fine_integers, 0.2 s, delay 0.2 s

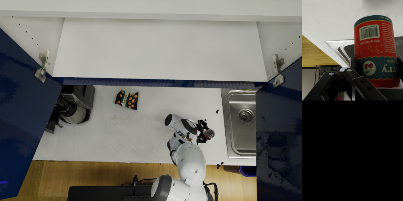R 485 -373 102, -13 -78 -61, 99 -15 -1, 58. Camera 276 -12 1327, 34 0 -94, -1 -100 0
48511,-37297,10221,18136,15726,-9079,5770

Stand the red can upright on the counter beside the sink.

48899,-38029,7833,18253,14928,-9322,1801
